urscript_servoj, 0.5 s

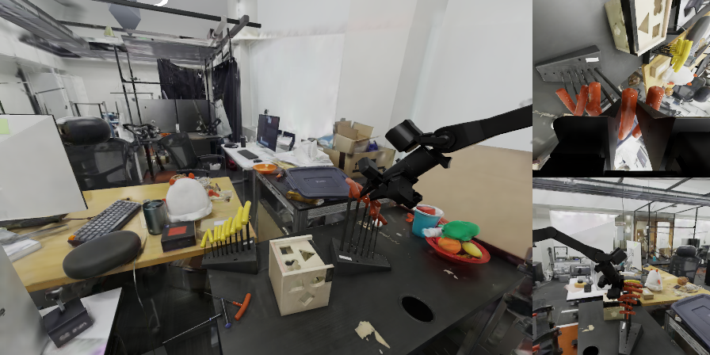R joints -10 122 93 -24 -14 -134, 543 -50 278, 61 15 -78, 58 59 56, 15. Camera 327 526 539, 71 -61 -35, -65 -76 1
servoj([-0.1701, 2.1296, 1.6202, -0.4245, -0.2514, -2.3412])
rq_move(210)

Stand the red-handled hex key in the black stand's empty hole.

servoj([-0.1668, 2.1271, 1.6038, -0.4016, -0.2418, -2.3352])
rq_move(168)
